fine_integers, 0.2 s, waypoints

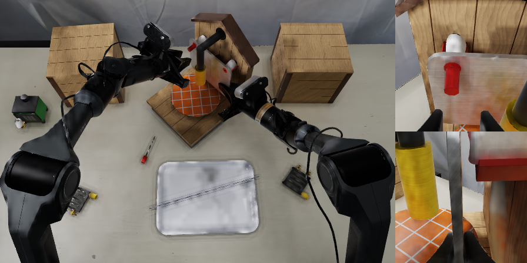R 499 -61 129, 72 66 -20, 68 -74 0, 4. L 539 48 193, 59 -63 -50, -73 -69 0, 23. Camera 4 6 852, 45 0 -89, 0 -100 -1
49886,-6070,12855,-19842,-7700,-16229,438,53884,4850,19346,22198,-9564,12864,2278

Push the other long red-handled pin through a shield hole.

49929,-6058,12862,-19835,-7702,-16238,0,48975,7052,19339,23813,-8995,12974,2824
